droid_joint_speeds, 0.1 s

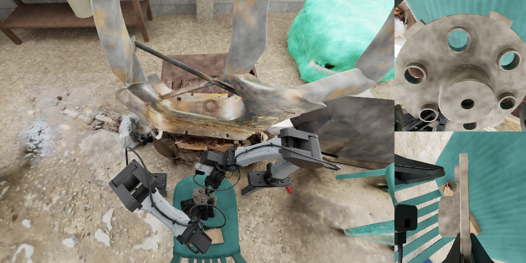R joints 80 91 38 -13 -41 35, -59 2 544, -60 40 -69, 55 -42 -72, 5. L joints -132 106 58 -49 -42 41, -98 30 541, 56 -37 -74, 5 91 -42, 97. Camera -166 47 1362, 46 0 -89, -2 -100 -1

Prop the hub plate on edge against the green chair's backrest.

[0.00, 0.00, 0.02, -0.02, 0.00, 0.00, 1.00, -0.10, -0.03, 0.11, -0.24, 0.02, -0.14, 0.00]
